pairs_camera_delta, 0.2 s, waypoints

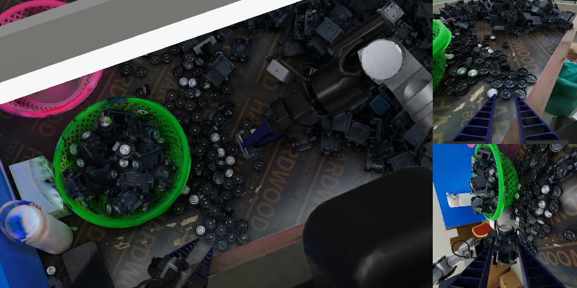R 63 0 1106, -80 44 40, 46 4 89, 40. L -25 200 1167, 51 -66 56, 84 52 -15, 31. Camera 1211, 0 -28 -96

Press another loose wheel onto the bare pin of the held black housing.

R: position x=-1 y=-4 z=-2 rotation rx=+3.9 ry=-2.1 rz=-1.5 grip=-25 | L: position x=+0 y=+1 z=+3 rotation rx=+1.0 ry=+0.1 rz=+0.0 grip=-1
